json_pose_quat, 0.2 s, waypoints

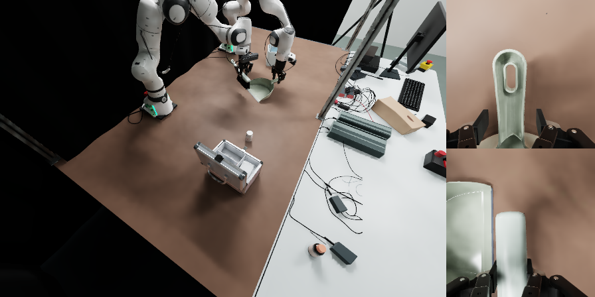R 387 -51 140, 14 -9 -99, -56 -83 -1, 37. L 577 153 65, 2 2 -100, 83 -56 0, 64. Camera 860 -1142 870, -30 51 -81, 86 51 1
{"right": {"position": [0.387, -0.051, 0.140], "rotation": [0.021, 0.952, -0.295, 0.079], "gripper": 0.037}, "left": {"position": [0.577, 0.153, 0.065], "rotation": [0.004, -0.883, -0.469, -0.012], "gripper": 0.064}}

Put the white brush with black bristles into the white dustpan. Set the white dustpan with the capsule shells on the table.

{"right": {"position": [0.389, -0.049, 0.138], "rotation": [0.021, 0.952, -0.296, 0.079], "gripper": 0.000}, "left": {"position": [0.577, 0.154, 0.085], "rotation": [0.005, -0.883, -0.469, -0.012], "gripper": 0.063}}
